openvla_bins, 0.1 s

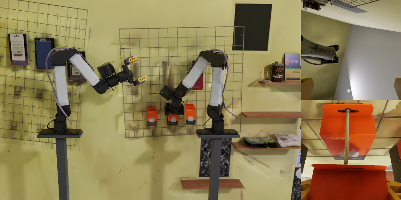R 137 85 1676, -3 47 88, 100 -1 4, 55. L -49 -169 1493, 90 -42 13, -43 -90 4, 93. Camera 667, 1 -98 -21

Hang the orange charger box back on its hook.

128 128 128 128 128 128 122 128 128 128 128 128 128 255
